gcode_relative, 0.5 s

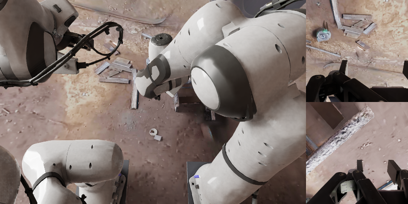R 368 -10 106, -3 -2 -100, -80 60 2, 46. L 343 269 443, 47 -1 -88, 3 100 0, 89. Camera -114 -2 969, 45 3 -89, 3 -100 -2

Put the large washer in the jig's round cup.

T1 G91 G1 X-89.2 Y31.6 Z-33.0 A0.1 B0.1 C-2.4 S48.7
